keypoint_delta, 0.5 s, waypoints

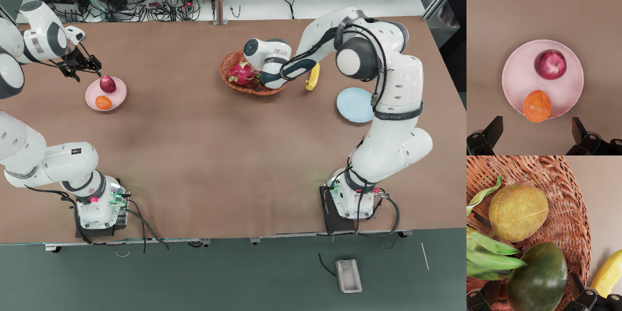R 232 1093 853, 46 85 24, 77 -52 38, 85. L -618 962 750, 5 100 -3, 95 -4 30, 85. Camera 1137, 1 93 37, 100 -1 0

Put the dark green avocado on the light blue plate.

R500501499505498500498503497 L500500500496500499504500501
